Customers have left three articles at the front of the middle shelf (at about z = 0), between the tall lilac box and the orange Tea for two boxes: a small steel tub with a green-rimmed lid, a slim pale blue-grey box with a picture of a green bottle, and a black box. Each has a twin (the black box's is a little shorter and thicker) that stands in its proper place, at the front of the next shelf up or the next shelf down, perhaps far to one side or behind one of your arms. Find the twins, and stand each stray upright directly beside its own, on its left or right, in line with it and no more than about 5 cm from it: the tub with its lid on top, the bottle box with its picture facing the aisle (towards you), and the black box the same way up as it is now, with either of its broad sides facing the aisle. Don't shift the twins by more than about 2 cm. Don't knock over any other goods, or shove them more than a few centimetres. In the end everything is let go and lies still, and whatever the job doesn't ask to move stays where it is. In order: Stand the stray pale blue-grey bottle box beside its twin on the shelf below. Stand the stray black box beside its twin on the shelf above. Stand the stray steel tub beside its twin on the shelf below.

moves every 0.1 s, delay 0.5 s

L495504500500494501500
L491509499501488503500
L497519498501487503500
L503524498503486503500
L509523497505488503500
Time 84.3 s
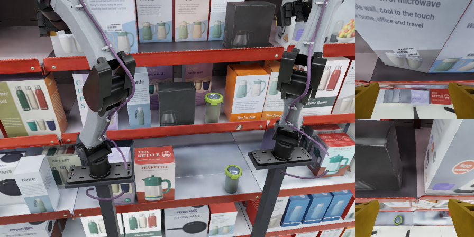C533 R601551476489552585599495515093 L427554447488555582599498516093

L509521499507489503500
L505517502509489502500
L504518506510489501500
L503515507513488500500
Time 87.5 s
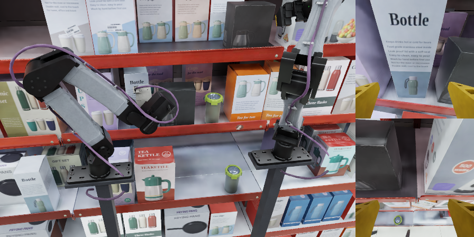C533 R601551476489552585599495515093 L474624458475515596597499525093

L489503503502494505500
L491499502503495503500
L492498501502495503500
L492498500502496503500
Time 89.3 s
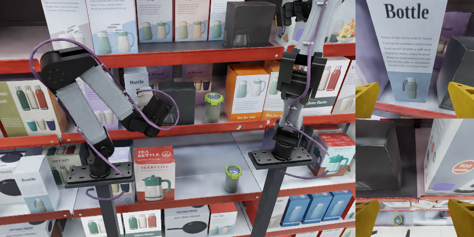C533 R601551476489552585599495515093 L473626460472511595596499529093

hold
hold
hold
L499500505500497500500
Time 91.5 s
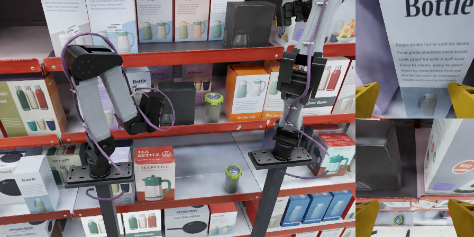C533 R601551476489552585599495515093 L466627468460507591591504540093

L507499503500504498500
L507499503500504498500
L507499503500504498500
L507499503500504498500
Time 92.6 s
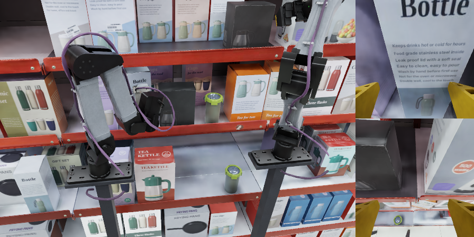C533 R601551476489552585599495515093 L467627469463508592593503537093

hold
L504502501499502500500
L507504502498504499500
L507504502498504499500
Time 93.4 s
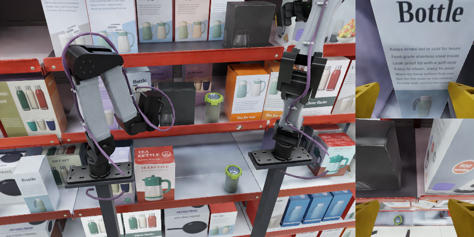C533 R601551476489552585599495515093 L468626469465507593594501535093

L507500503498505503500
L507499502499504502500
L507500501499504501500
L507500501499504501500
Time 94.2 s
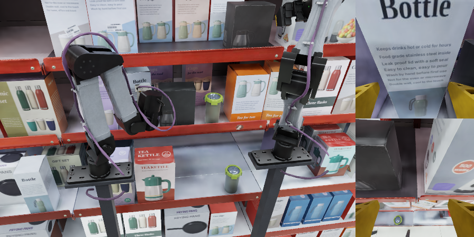C533 R601551476489552585599495515093 L470627470469509595595504531093

L507500501499504500500
L506500501499503500500
L505499501
L503499501
L502499500
L502499500
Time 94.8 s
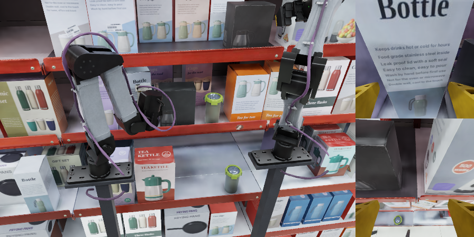C533 R601551476489552585599495515093 L470627470470509595595504529093

L502499500
L502499500
L502499500
L502499500
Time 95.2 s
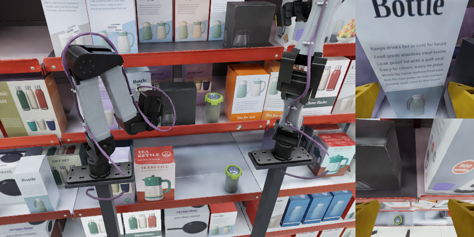C533 R601551476489552585599495515093 L471627471472509595596504528093

L502499500
L502499500
L501499501
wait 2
L502498500
L502498500
L501499500
L501499501
hold
L503499501500501499500
L505499502500503499500
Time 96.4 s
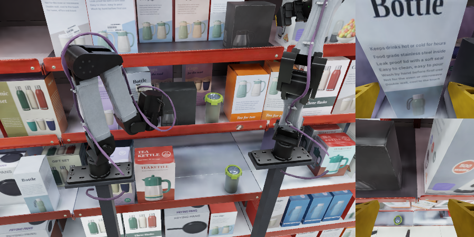C533 R601551476489552585599495515093 L471627470472510595596505528093

L506500502500503499500
L507500503500504499500
L506499503500503498500
L505499504500503498500
L504498505501503498500
L504498506501503497500
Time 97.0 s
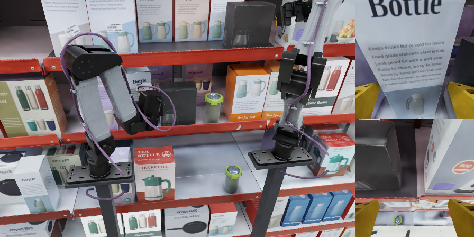C533 R601551476489552585599495515093 L472627471474510596596505526093

L503497506501502497500
L502496506502502496500
L501495505502501496500
L499494505503500496500
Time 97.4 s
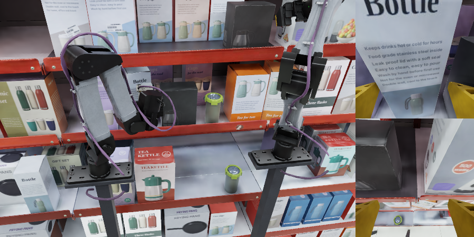C533 R601551476489552585599495515093 L472628471475511596597505525093

L500494504503500496500
L500494504503500496500
L500494503503499497500
L500494502503499497500
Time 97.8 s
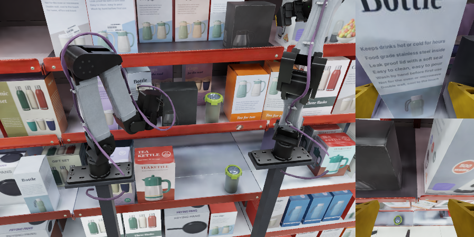C533 R601551476489552585599495515093 L472628472476512596597505524093

L500494502503499497500
L500494502503499497500
L500494502503499497500
L500494502503499497500
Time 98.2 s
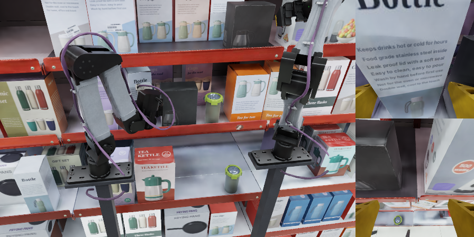C533 R601551476489552585599495515093 L471628473477512596597505523093

L500494502503499497500
L500494502503499497500
L500494502503499497500
L500496501502499497500
L501498501
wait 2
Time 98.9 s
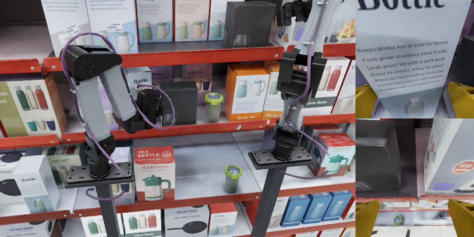C533 R601551476489552585599495515093 L471628473477512597597504523093

L501499502
L501499504501500500500
L501499506
L500499507
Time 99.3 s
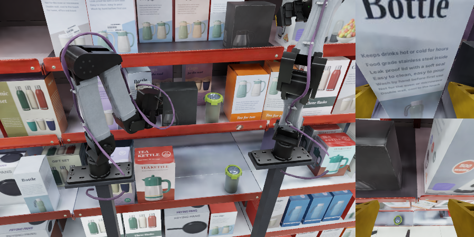C533 R601551476489552585599495515093 L471627473477511597597502523093

L498499506501499500500
L495499504501498500500
L494500502501497501500
L492500501501496501500
L492501504501496501500
L492502507501497502500
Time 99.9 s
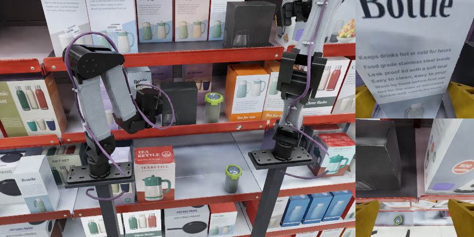C533 R601551476489552585599495515093 L471627474476510597597501524093

L493502509500497502500
L495501509
L496499508
L494500508
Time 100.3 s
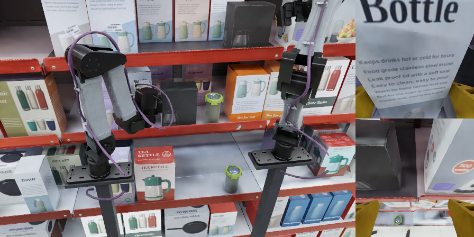C533 R601551476489552585599495515093 L470626475475508597597500525093

L493501508500498502500
L493502508
L495502506
L496501503
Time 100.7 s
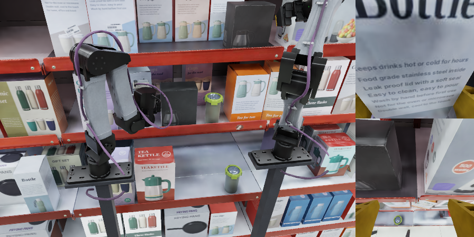C533 R601551476489552585599495515093 L469626478474507596597500526093

L497501502
L496501501
L496501501
L496501501
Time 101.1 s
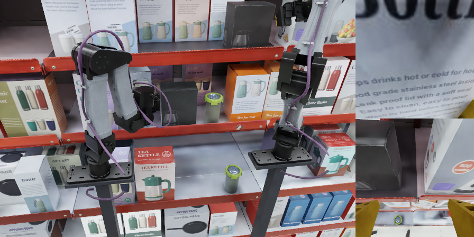C533 R601551476489552585599495515093 L468627480475507597597500525093

L496502501
L496502501
L496502501
L496502501
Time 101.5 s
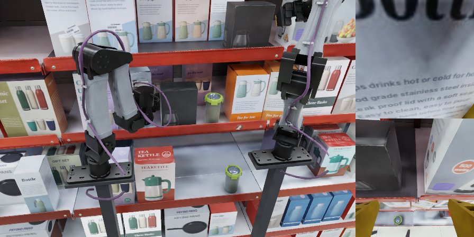C533 R601551476489552585599495515093 L468626480475507597597500525093

L496502501
L496501501
L497501500
L498501500
L498501500
L498502499
L497502499
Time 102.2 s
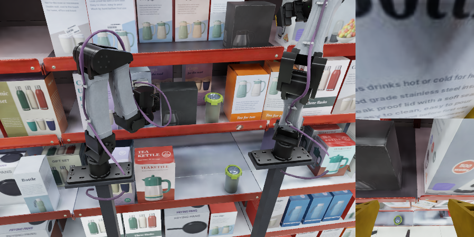C533 R601551476489552585599495515093 L468626480474507596597500526093

L498502499
L498502499
L498502499
L498502499
L498502499
L498502499
L498502499
L498502499
L498502499499499501460
L498502499499499501460
L498502499499499501460
L498502499499499501460
L498502499499499501460
L498502499499499501460
L498502499
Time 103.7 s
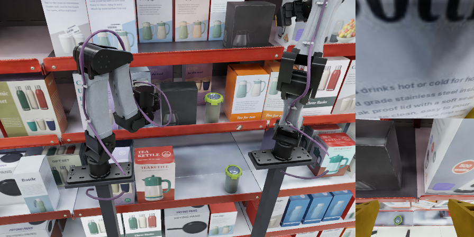C533 R601551476489552585599495515093 L467626481474507596597500526084

L499502499
L499506499494502503490
L501510499489504506490
L501506500487506506490
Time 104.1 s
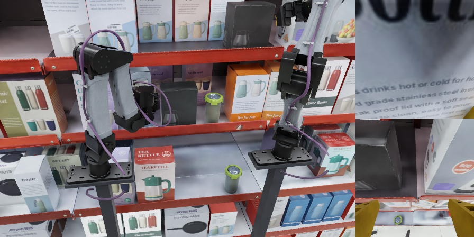C533 R602551476489552585599495515093 L467626481474507596597500526084

L502503500487507505490
L502499502488508502490
L503496503489509499490
L501485506495507496490
L499474507501504494490
L502476507504503493490
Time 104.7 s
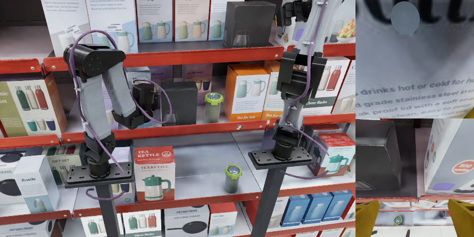C533 R602551476489552585599495515093 L467625481475512596597505524083

L505477506505503493490
L508477506507503492490
L508477505507503492490
L508477505507503492490
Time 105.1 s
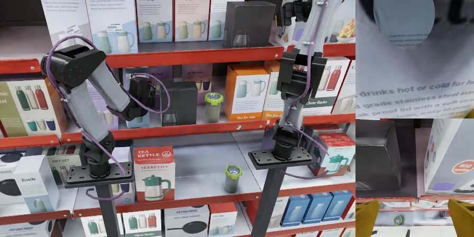C533 R602551476489552585599495515093 L464624481478521595598509521083

L508477505507503492490
L508478505508503492490
L508478505508503492490
L508477505508503492490
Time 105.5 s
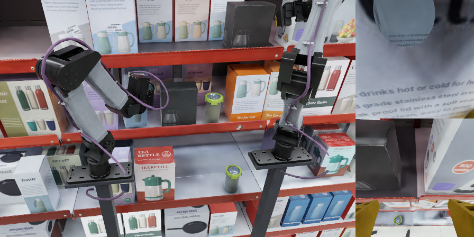C533 R602551476489552585599495515093 L463624482478522595597509521083

L508478505508503492490
L508478505508503492490
L508478505508503492490
L508478505508503492490
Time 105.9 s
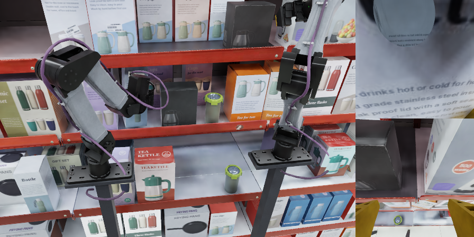C533 R602551476489552585599495515093 L464624482478523595597510520083

L508478505508503492490
L507478505508502492490
L506479505507501493490
L504482504506500494490
L503486503505500496490
L502489502505500496490
L502490502504500497490
L502490502504500497490
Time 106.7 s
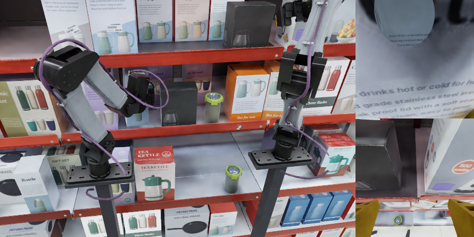C533 R602551476489552585599495515093 L465622482481521596598506518083

L501490502504500497490
L501490502504500497490
L501490502504499497490
L501490502504499497490
L501490502504499497490
L498492493503498497490
L496495483501497496490
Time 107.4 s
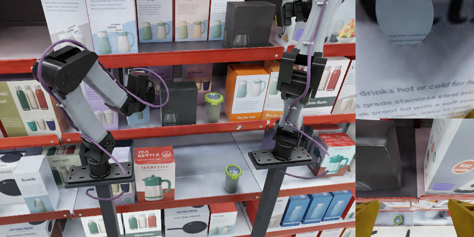C533 R602551476489552585599495515093 L465621482482521596598505518083

L496496474501497497490
L496503467500498499490
L495512463498499503490
L493514463497499504490
L490517464496498506490
L489519465495497507490
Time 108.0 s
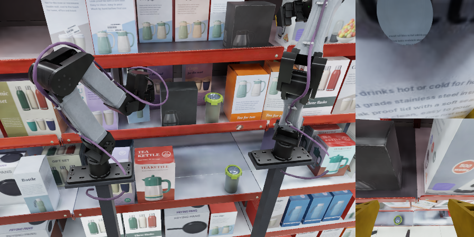C533 R602551476489552585599495515093 L465617480483519597598500518083

L489517465495497508490
L488514466496496508490
L491511466497499509490
L493509467498501509490
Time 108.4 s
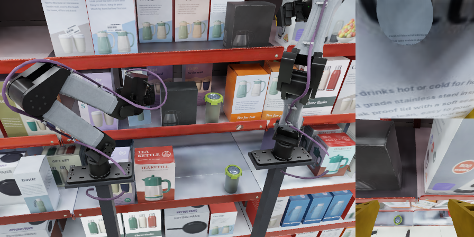C533 R602551476489552585599495515093 L467616470487518598599499514083

L501509470496507508490
L506506474494511507490
L505505479492512507490
L506503482490514507490
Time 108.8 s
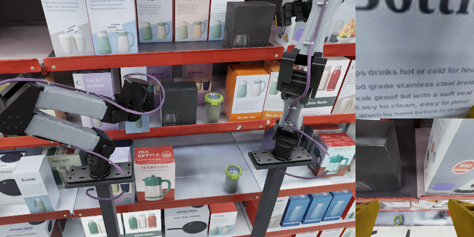C533 R602551476489552585599495515093 L467617460490520598599499511082

L506504483490515511490
L505506483490516515490
L503506485491516519490
L500506486492516522490
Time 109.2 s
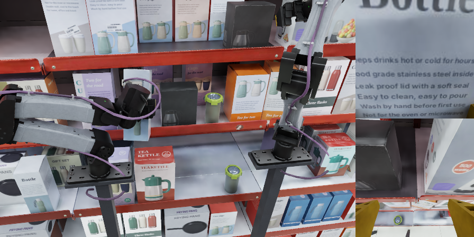C533 R602551476489552585599495515093 L471617452504523597600500496081

L498505488494516525490
L497504488495516527490
L497504489496516528490
L496503490497516528490
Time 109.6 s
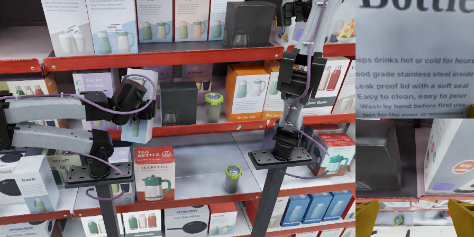C533 R602551476489552585599495515093 L473616447517532593598504481081

L495504491498516529490
L494505492498516529490
L493505492497515530490
L492506492497516530490
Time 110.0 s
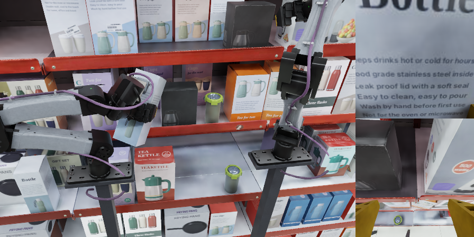C533 R602551476489552585599495515093 L473616444525542587591520464081

L491506492496516530490
L489507492495516530490
L488506491494516530490
L487506490493517530490
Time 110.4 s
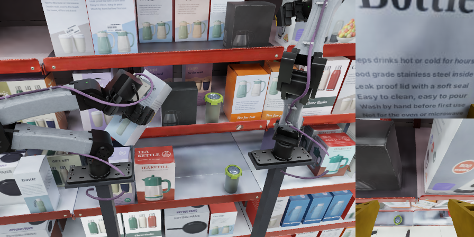C533 R602551476489552585599495515093 L473616441529550582579537450081

L485506489491517529490
L483506489490517528490
L481505487488518527490
L481505485486519526490
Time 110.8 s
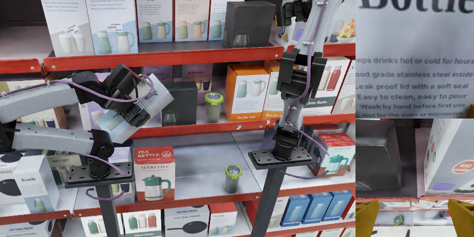C533 R602551476489552585599495515093 L471615439527560576560550438081

L480502482483520525490
L480501480480522523490
L475497482479520521490
L472496483479518519490
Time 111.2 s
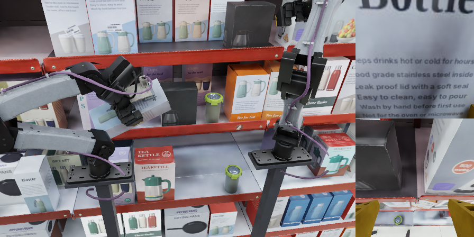C533 R602551476489552585599495515093 L467614438523570567541556428081

L467496486481515519490
L464498488482513518490
L475503488485512514490
L474505487486509513490
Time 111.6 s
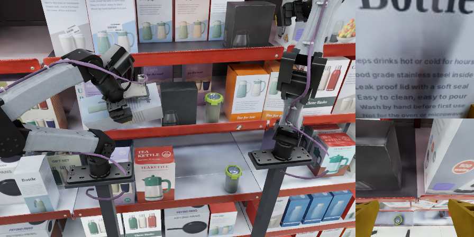C533 R602551476489552585599495515093 L460611436516582555524551417081

L471506487486507513490
L466505488486502512490
L462506486485499512490
L462507484484499512490
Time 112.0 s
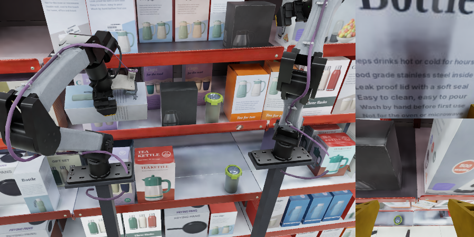C533 R602551476489552585599495515093 L447606437501589546518545412081

L463508482484498511490
L463510482483495507490
L461513482482492504490
L469512485484493501490
